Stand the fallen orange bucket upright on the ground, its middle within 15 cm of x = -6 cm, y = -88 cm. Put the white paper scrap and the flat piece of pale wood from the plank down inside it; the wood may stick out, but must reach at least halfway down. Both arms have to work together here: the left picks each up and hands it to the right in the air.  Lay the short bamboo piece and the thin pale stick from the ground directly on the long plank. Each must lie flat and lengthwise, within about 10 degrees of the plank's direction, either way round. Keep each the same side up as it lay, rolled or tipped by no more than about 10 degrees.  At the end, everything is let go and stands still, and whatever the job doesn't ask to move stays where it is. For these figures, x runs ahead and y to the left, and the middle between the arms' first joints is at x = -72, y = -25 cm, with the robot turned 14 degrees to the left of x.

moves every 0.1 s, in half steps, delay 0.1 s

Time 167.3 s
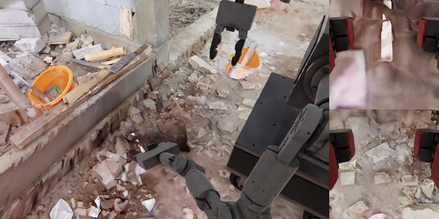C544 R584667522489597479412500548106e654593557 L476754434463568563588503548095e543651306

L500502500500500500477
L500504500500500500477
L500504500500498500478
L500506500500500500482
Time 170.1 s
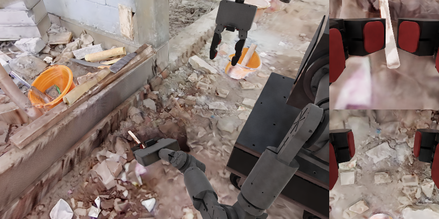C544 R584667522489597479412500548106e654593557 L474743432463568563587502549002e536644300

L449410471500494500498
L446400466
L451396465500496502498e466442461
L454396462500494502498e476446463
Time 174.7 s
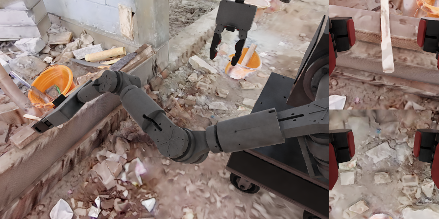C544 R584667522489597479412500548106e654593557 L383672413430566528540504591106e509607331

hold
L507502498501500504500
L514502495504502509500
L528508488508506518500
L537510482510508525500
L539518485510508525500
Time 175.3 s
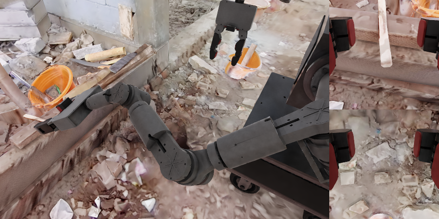C544 R584667522489597479412500548106e654593557 L389673411424554535543504590106e514618318

L537520490511510523500
L534520502509512521500
L531522509508512518500
L529518517508512516500
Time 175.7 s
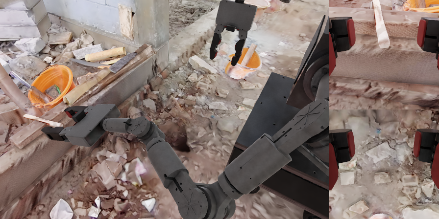C544 R584667522489597479412500548106e654593557 L396676411419539544549504587106e524634306

L528518519506510516500
L520512519504506509500
L515506522
L512500519
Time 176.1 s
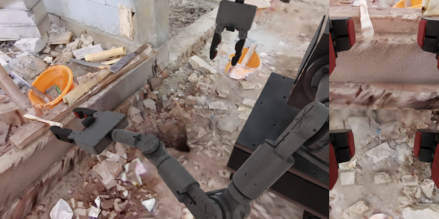C544 R584667522489597479412500548106e654593557 L400679416419531550553504584106e533643306

L512500519500504500500
L512500517500506500500
L513498515500506500500
L513500515500508500500
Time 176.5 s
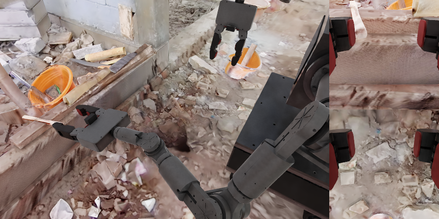C544 R584667522489597479412500548106e654593557 L403678419421531552556504583106e533643306

L512500517500508500500
L512500519500506500500
L510502519500506500500
L507500520500508500500
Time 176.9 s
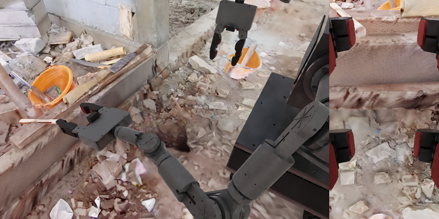C544 R584667522489597479412500548106e654593557 L405678423423531556560504580106e532641305

L507500520500508500500
L504498517500508500500
L504500517500506500500
L502500511
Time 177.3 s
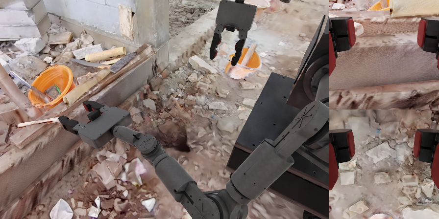C544 R584667522489597479412500548106e654593557 L406678427426531560564504576106e530640305

hold
hold
hold
L500490502500502500500
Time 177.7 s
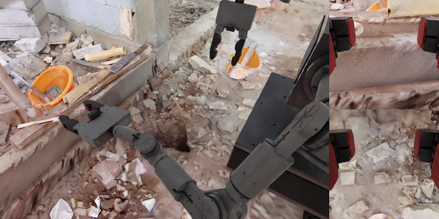C544 R584667522489597479412500548106e654593557 L406678427427531561565504576106e530639305

L499478504
L498480510500504500500
L499486514500506500500
L496492516500506500500
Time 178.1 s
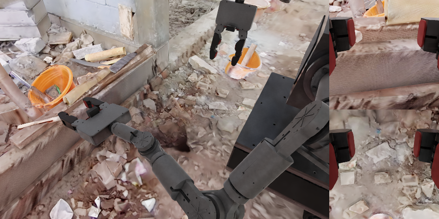C544 R584667522489597479412500548106e654593557 L406675430429531563567504574106e527637305

L496494517500506500500
L496496517500506500500
L494498515500506500500
L492498515
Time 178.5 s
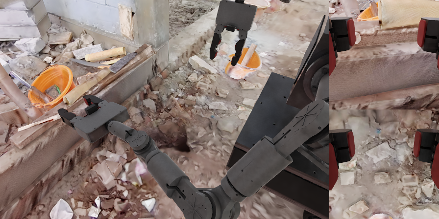C544 R584667522489597479412500548106e654593557 L405674433432531566570505571106e525634306

L492500515500504500500
L498500510
hold
hold
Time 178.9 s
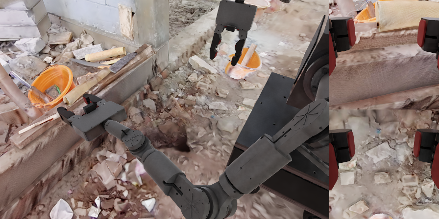C544 R584667522489597479412500548106e654593557 L404674435433531567572505570106e523633307

hold
L498498500500502498500
L498496501500506498500
L496494501
L496496499500502500500
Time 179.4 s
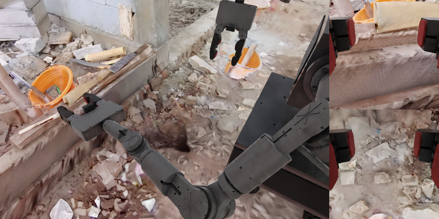C544 R584667522489597479412500548106e654593557 L404673435435532569573504568106e522631307

L498500501500504500500
L497500503500504500500
L497498503500504500500
L497498503502506500500
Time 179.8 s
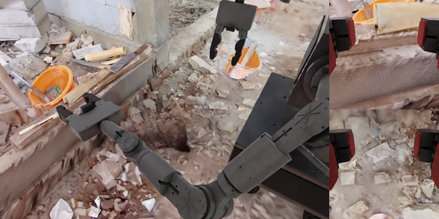C544 R584667522489597479412500548106e654593557 L404673436437532571575504566106e521630307

L495498503
hold
L499498504500504500500
L497500503
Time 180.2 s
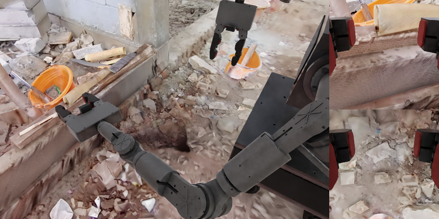C544 R584667522489597479412500548106e654593557 L403673436439531573577503563106e520629308

L495498503500504500500
L496500501
L497498503500504500500
hold
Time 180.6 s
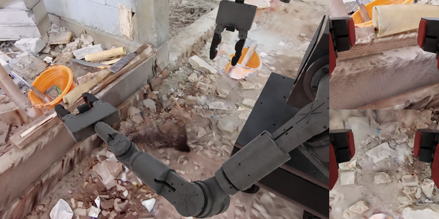C544 R584667522489597479412500548106e654593557 L402673437441531574579504561106e519627308

L497500503500504500500
L497500503
L497498503500504500500
L497500503
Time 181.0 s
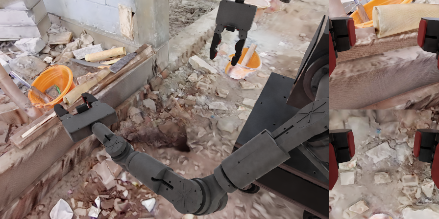C544 R584667522489597479412500548106e654593557 L402673437443531576581504559106e518626309

hold
hold
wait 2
L510498494
L520496486
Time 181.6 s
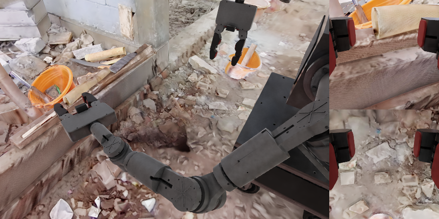C544 R584667522489597479412500548106e654593557 L402672437443531576581504558106e518625307

L540490473
L554486462
L570476455493496496500
L584466452489492493500e492416405
